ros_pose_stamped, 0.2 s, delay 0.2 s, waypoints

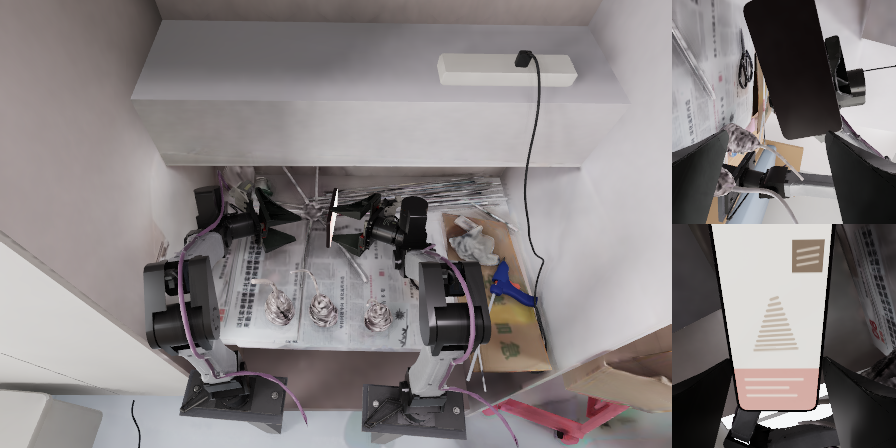R 365 4 179, 39 90 -17, -40 1 -91, 76. L 349 108 173, 46 -86 -22, 10 -20 97, 81. Camera -129 -23 977, 52 3 -85, 7 -100 1
right_pose: {position: {x: 0.3653, y: 0.0041, z: 0.1792}, orientation: {x: -0.705, y: 0.295, z: -0.009, w: 0.645}}
right_gripper: {position: 0.0760}
left_pose: {position: {x: 0.3491, y: 0.1083, z: 0.1728}, orientation: {x: 0.759, y: 0.187, z: 0.153, w: 0.604}}
left_gripper: {position: 0.0815}

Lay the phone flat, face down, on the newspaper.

right_pose: {position: {x: 0.3663, y: 0.0032, z: 0.1797}, orientation: {x: -0.706, y: 0.294, z: -0.011, w: 0.644}}
right_gripper: {position: 0.0348}
left_pose: {position: {x: 0.3907, y: 0.0893, z: 0.1688}, orientation: {x: 0.707, y: 0.286, z: 0.005, w: 0.647}}
left_gripper: {position: 0.0861}
